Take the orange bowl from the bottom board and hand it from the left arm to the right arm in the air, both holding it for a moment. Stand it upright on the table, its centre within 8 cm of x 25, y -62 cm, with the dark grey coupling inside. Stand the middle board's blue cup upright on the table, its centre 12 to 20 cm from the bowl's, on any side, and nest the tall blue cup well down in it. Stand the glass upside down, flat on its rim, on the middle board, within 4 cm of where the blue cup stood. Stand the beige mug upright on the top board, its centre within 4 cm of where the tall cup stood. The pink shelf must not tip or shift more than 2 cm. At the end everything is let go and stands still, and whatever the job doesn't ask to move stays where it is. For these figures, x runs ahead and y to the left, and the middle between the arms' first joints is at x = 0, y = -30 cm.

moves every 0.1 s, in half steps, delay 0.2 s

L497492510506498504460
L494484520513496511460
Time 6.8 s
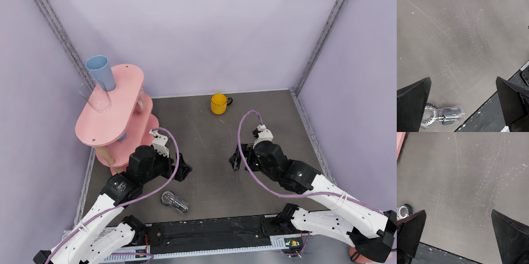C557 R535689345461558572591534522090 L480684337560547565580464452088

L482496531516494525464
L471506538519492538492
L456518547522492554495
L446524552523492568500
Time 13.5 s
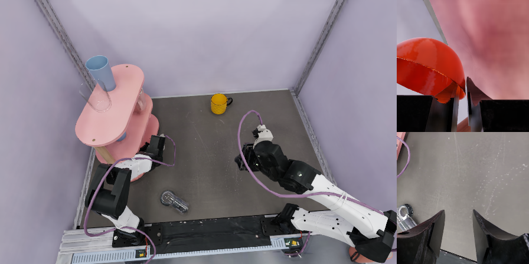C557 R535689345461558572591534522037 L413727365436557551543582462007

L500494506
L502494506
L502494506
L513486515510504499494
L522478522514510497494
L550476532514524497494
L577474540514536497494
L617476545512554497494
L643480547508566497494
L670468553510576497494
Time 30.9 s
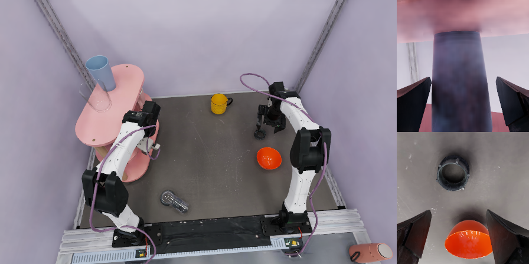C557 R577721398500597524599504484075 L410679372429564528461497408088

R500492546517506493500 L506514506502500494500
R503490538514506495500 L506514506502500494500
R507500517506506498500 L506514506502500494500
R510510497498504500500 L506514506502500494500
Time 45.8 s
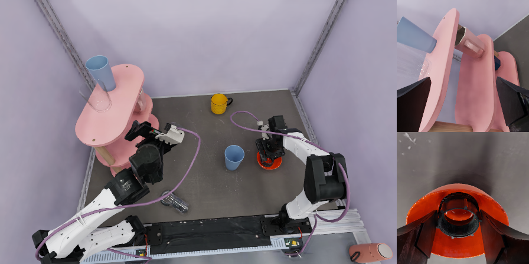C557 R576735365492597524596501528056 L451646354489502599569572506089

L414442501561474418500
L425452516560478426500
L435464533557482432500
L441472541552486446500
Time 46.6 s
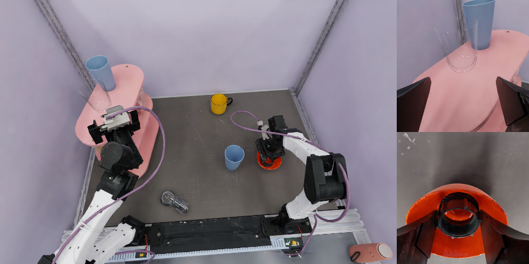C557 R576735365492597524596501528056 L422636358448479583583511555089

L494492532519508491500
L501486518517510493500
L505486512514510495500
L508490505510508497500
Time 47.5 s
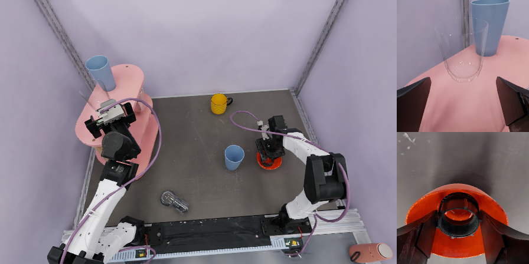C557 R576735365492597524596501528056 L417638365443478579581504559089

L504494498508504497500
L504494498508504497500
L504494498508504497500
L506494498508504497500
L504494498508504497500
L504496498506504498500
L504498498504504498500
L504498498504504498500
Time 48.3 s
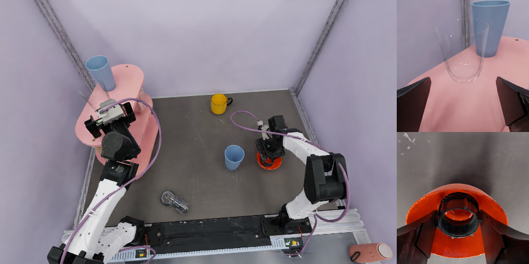C557 R576735365492597524596501528056 L417638365443478579581503559089

L504498498504504498500
L504498498504504498500
L504498498504504498500
L504498498504504498500
L504498498504504498500
L504498498
L504500500
L506500502
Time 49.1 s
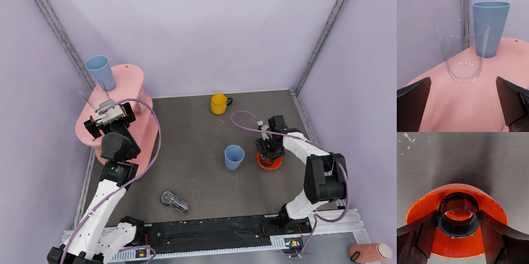C557 R576735365492597524596501528056 L417637364443477579581502559089

L506502502
L506502502
R498500500500500500514 L505486510508506501500
R498500500500500500511 L505470518516510501500
R500482502502502500511 L496472532516506501500
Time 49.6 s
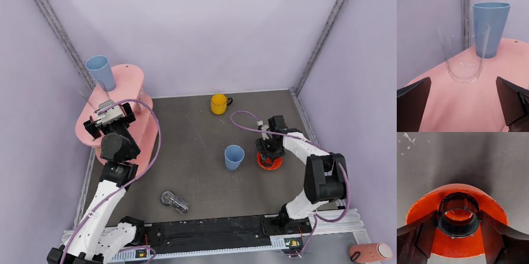C557 R576735365492597524596501528056 L417637364443477579581501559089

R500466504504502502500 L489480543512504501500
R508444499504506500500 L478492556506498500500
R515430491502510498500 L471492562506496500500
R529414464502518498500 L468480556508496501500
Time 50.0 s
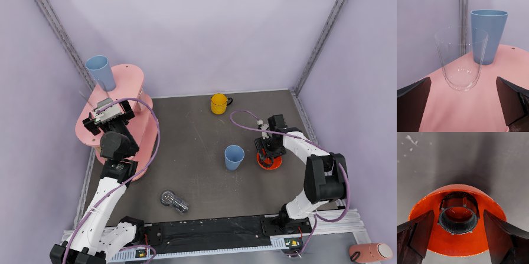C557 R576734366492597524596500529067 L416637368444474578581499558089

R541406443502528498500 L468474550508496501500
R559410414508542501500 L475472536508498501500
R574418395512552501500 L482470527510500501500
R577434392518558501500 L489474517508502501500
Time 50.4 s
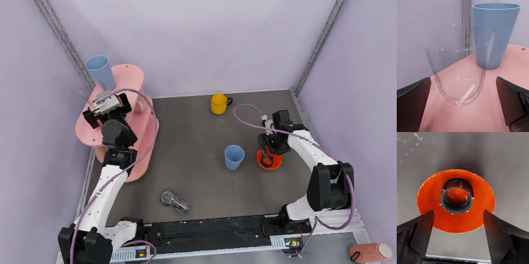C557 R578722364494596528597499524067 L410639376440475576579501562089

R573458383518560501500 L493474511508502501500
R558482398512550501500 L496490506502498500500
R545494415510542501500 L498508502494496500500
R529506442504530502500 L498508502494496500500
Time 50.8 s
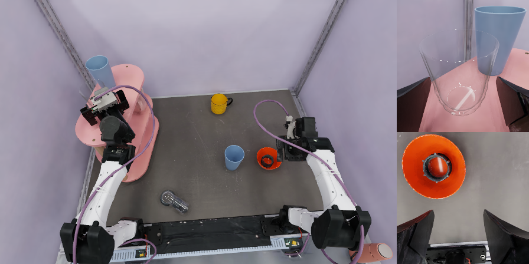C557 R589708351503590544600498498067 L408638378440475576578500562089

R519516459500522502500 L496508502494496500500
R506518480496510504500 L494508502494494500500
R496518494494502506500 L496506502496496500500
R496518496494502506500 L496506502496496500500
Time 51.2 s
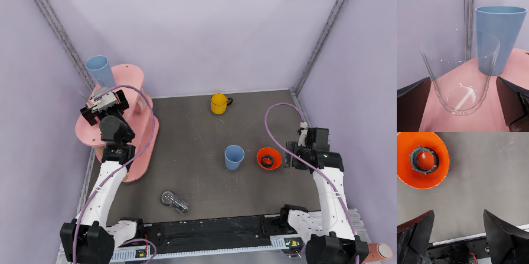C557 R594705345509586550599499485067 L408639378440475576578500562089

R496518496494502506500 L496504502
R498514494 L496506502
R498512494 L496506502
R498510494 L496506502
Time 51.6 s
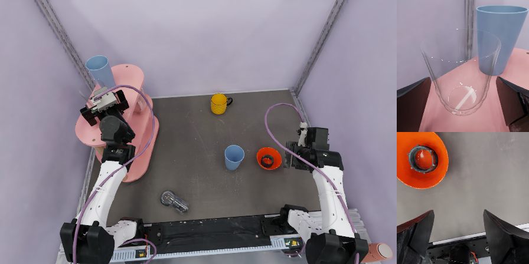C557 R594706345509587548599499485067 L408639378439475575578500563089

R498510494 L496506502
R498510494 L496506502
R500510494 L498506502
R498510494 L498504504
R498510494 L498502504
R498510494
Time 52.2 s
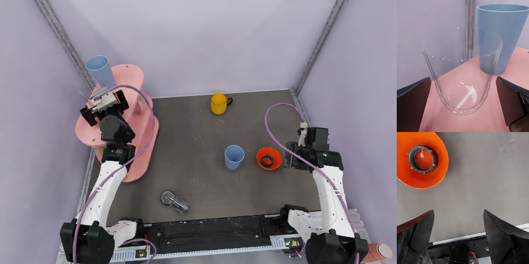C557 R594706345509587548599499485067 L407639378438476575577500563089

R498510494
R498510494
R498510494 L500496502
R498510494 L500496502
R498510494 L500494500
R498510494 L500492498
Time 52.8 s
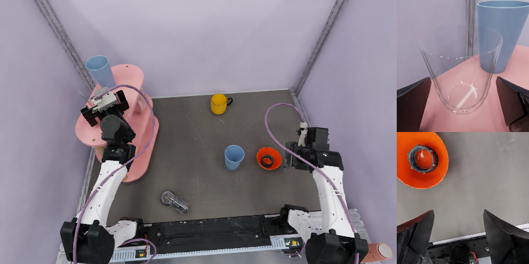C557 R594706345508587548599499485067 L407640379438477575577501564089

R498510494 L500492498
R498508496 L500494498
R498504498 L500494498
L500494498
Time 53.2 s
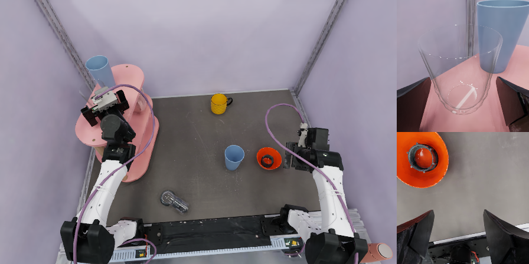C557 R593707344508588547599500484067 L407640379438477575577501564089

L500494498
L500494498502500500460
L500494498502500500460
L500494498502500500460
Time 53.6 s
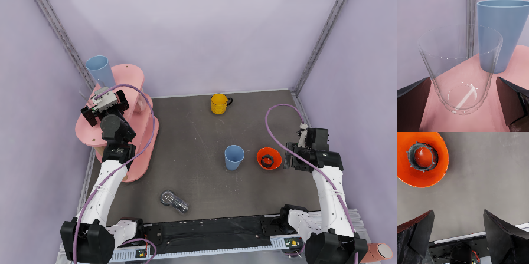C557 R593707344508588547599500484067 L407640379438477575577501564084

L500494498502500500460
L500494498502500500460
L500494498502500500460
L503460484508500503490
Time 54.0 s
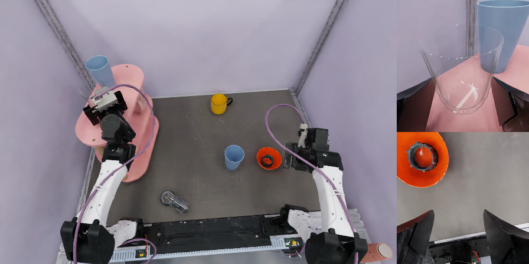C557 R593707344507588547599500483067 L407640379438477575577501564075

L504428470514500503490
L511418463507498509490
L519422457499498514490
L536438453480498527490
L548454454463498539490
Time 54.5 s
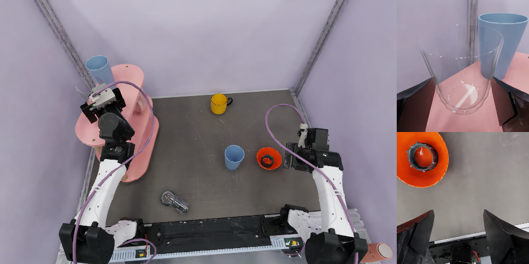C557 R593707344507588547599500483067 L408634377438475574576501565075

L562480475444500554490
L569502493431500565490
L568514499428500571490
L566520501426502574490
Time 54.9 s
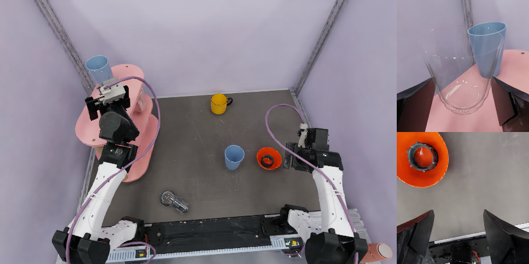C557 R593707344507588547599500483067 L417626373444476579576522561075

L564524499428502577490
L561518495432504577490
L559516493436504577490
L557518494438504577490
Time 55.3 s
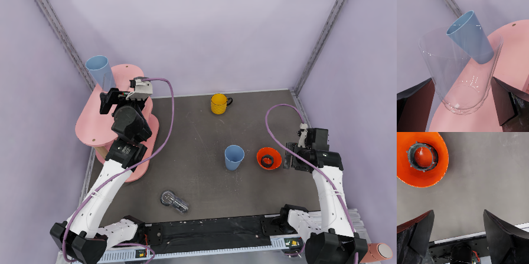C557 R593707344507588547599500483067 L428628373453486587564563544075

L556524496438504579490
L554530496438504579490
L550534496438504579490
L546538496440504580490
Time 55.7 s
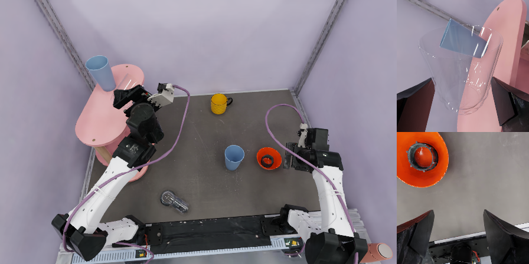C557 R593707344507588547599500483067 L438629373461497592538591519075

L541542495442504580490
L537548495442504580490
L531552494441502582490
L527554494441502582490
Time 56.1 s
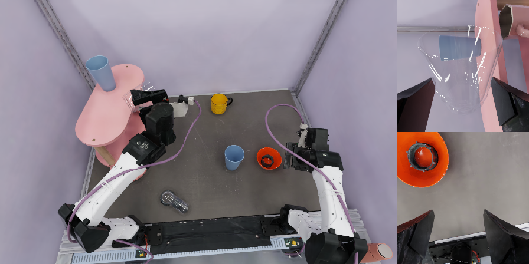C557 R593707344508588547599500483067 L447635373464509593503600491075

L519564493439500582490
L513574493437500583490
L496584494435498585490
L483590493433496587490
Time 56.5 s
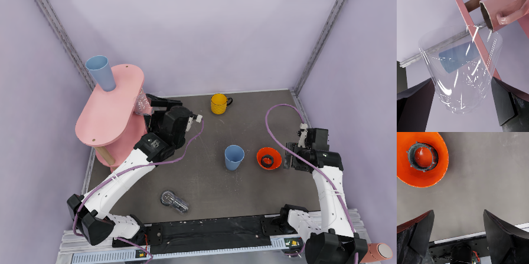C557 R593707344508588547599500483067 L452644374462522590467588465075

L469590492433494585490
L461592491431494585490
L455590490431492583490
L449586490433492581490
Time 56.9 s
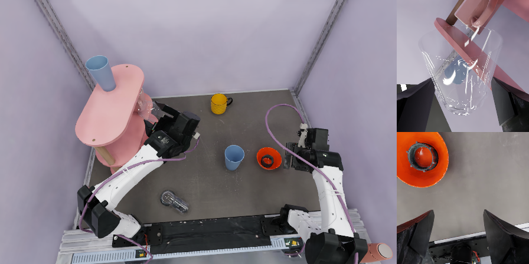C557 R593707344508588547599500483067 L453655375454533583441558444075

L451572488440492572490
L453562486447494566490
L461544487460494553490
L465534487468494544490
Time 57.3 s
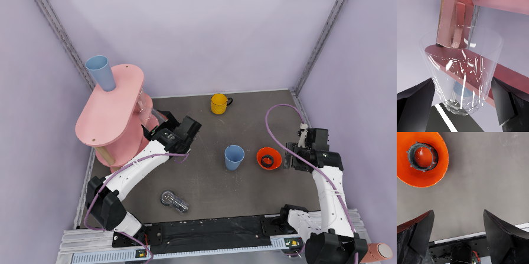C557 R593707344508588547599500483067 L449667375443541571429520432075

L469520488479494534490
L473514488486494529490
L485510491493498517490
L496508494495500508490
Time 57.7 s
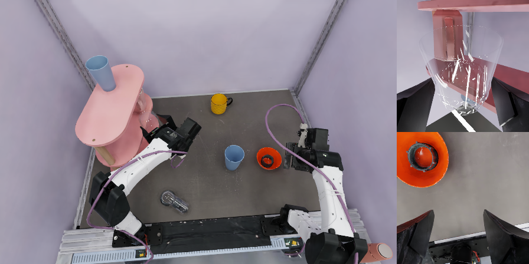C557 R593707344508588547599500483067 L447672375438543566428503430075

L496508494495500508490
L494508494495500508490
L492508493495498508490
L492508493495498508490
L492508493497498508490
L492508493495498508490
L492508493495498508490
L492508493495498508490
L492508493495498508490
L492506493495498508490
L492506493497498508490
L492506495497498508490
L492504495498498506490
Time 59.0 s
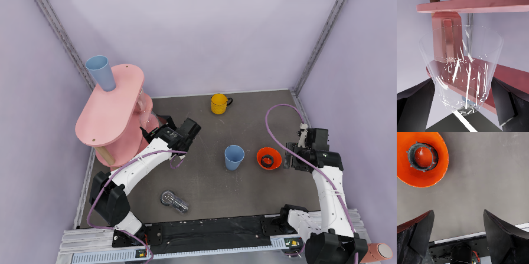C557 R593707344508588547599500483067 L447673375438543565428501431075

L492504495498498506490
L492504495498498506490
L492504495498498506490
L494504496498498506490
L494504496500498506490
L494504496
L494502498
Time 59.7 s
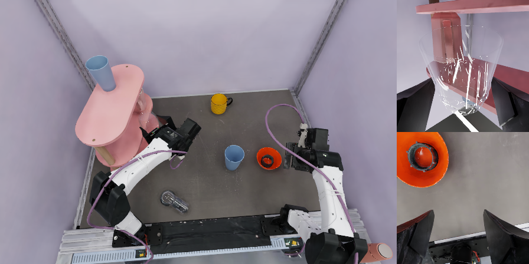C557 R593707344508588547599500483067 L447673375437543565428500430075

L494502498
L496500498
L496500498
L496500498
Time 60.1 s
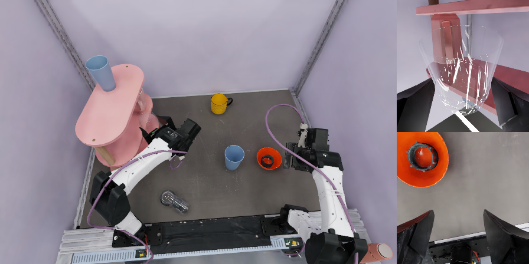C557 R593707344508588547599500483067 L447673375437543564428499430075

L496500498
L496500498
L496500498
L494500498
L484496497502492506508
L476492498502486506500
L469492506500476506500
L467486513502468502500
L460480521504460502500
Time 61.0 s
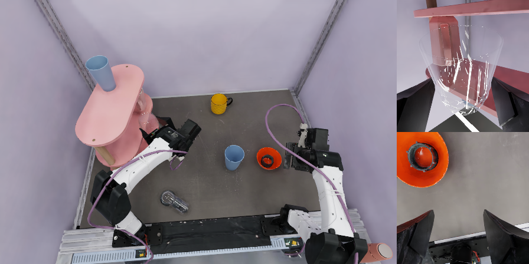C557 R593707344508588547599500483067 L446675374435544562430497429075

L454482520502458502500
L441484511500460504500
L431486505500462506500
L415482485502470506500
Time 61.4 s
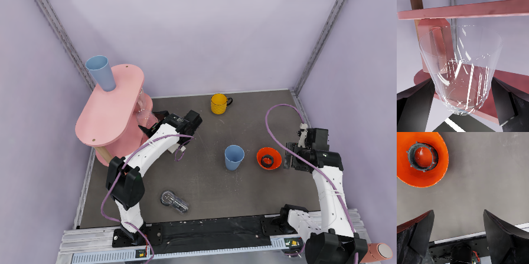C557 R593707344508588547599500483067 L442675380426545550444499417075

L408478473502476504500
L402478466502480504500
L399474462504480504500
L404468464508482501500
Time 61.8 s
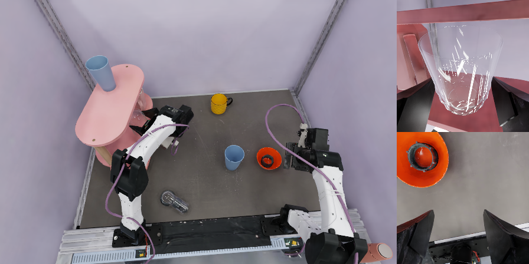C557 R593707344508588547599500483067 L430677380418544536458496409075

L412472469508484501500
L430482474506488500500
L446492478504490500500
L467498485504494500500
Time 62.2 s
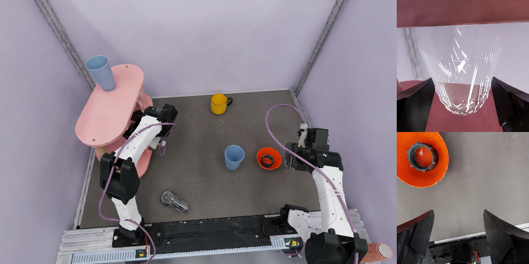C557 R593707344508588547599500483067 L416676376414544526469497405075

L481500486
L489500489502500498500
L493504489
L498500496
